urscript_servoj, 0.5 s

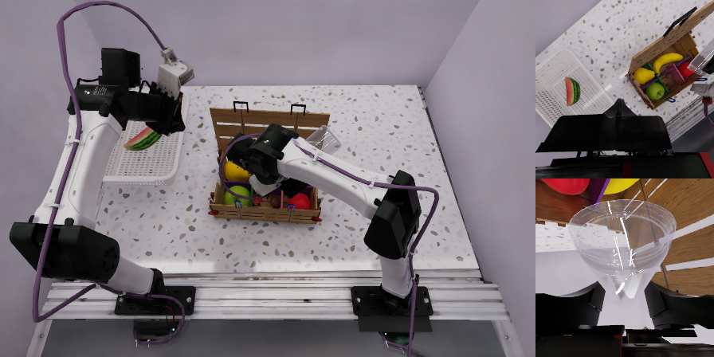R joints 56 114 107 -87 43 -65, 310 -89 218, 54 -41 -73, 77 59 24, 71. L joints -3 88 94 -57 24 26, 367 226 269, 56 -43 -70, -61 -79 0, 0. Camera -118 14 850, 50 0 -87, 0 -100 0
servoj([0.9793, 1.9823, 1.8701, -1.5140, 0.7470, -1.1291]) # right
rq_move(46) # right
servoj([-0.0549, 1.5345, 1.6462, -0.9948, 0.4160, 0.4465]) # left
rq_move(255) # left

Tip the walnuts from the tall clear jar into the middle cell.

servoj([0.8261, 1.6822, 1.6094, -1.4008, 0.6910, -1.1267]) # right
rq_move(95) # right
